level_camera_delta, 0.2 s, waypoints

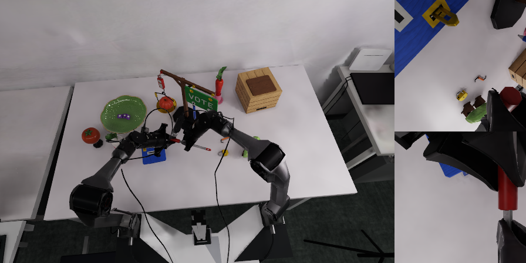R -78 888 444, -47 88 1, 24 12 96, 3. L -135 885 456, 55 73 41, 27 -61 74, 15. Camera 1034, -2 87 49, 100 3 0

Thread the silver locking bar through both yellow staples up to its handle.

R499500499500500500517 L498502501501500501485
